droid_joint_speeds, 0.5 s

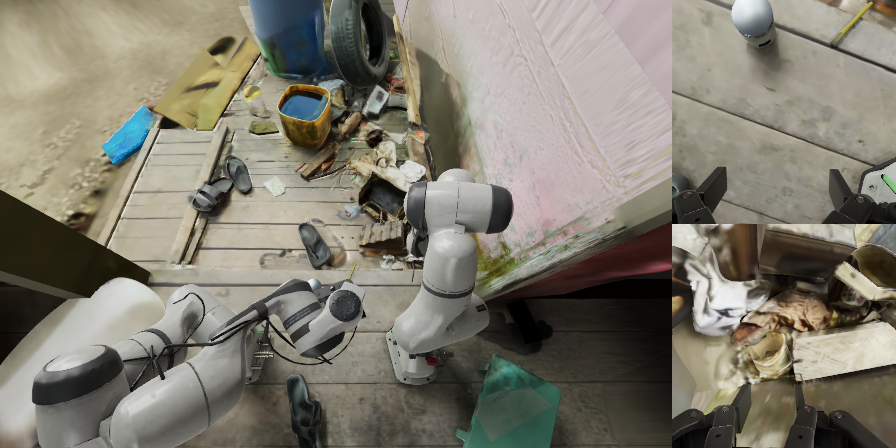R joints 18 26 -34 -154 -15 191 -86, 431 -461 2, 21 -23 -95, 98 1 21, 42. L joints -36 -41 -56 -159 -40 126 -79, 21 -45 184, 5 -1 -100, 34 -94 2, 88. Camera -121 -25 1167, 45 0 -89, 0 -100 0

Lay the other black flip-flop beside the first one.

[0.02, 0.21, 0.13, 0.04, 0.46, 0.16, 0.56, 0.52, 0.69, 0.45, 0.07, 0.07, 0.34, 0.35, 0.41, 0.00]
